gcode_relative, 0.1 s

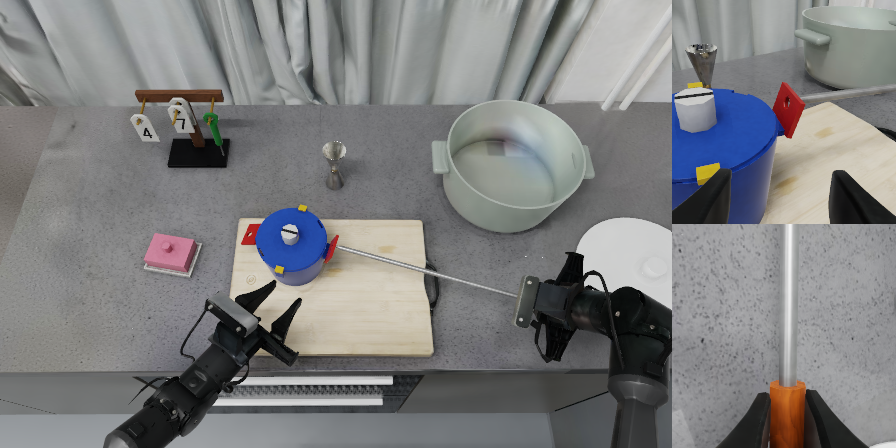R 272 -322 119, 42 15 -90, 89 -27 37, 16. L 273 91 142, 79 -58 -20, -60 -80 -1, 44. Camera 3 -2 870, 48 1 -87, 0 -100 -1

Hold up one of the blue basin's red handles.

T1 G91 G1 X0.4 Y0.9 Z2.3 A0.0 B0.0 C0.0 S0.0
T2 G91 G1 X0.1 Y-0.4 Z0.0 A0.0 B0.0 C0.0 S44.0
